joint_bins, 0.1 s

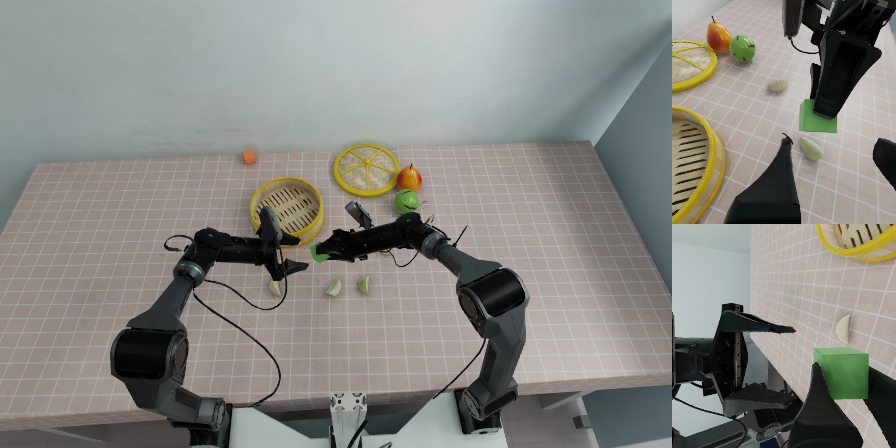R joints 22 106 -71 77 54 -26, 334 27 171, 7 89 -46, 6 -46 -88, 33. L joints -6 89 -60 -64 59 97, 319 90 195, 20 -80 -56, -96 -29 6, 69. Camera -159 10 1023, 56 -1 -83, -5 -100 -2

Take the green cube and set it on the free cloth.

128 128 128 128 128 128 46 124 133 126 126 125 132 155
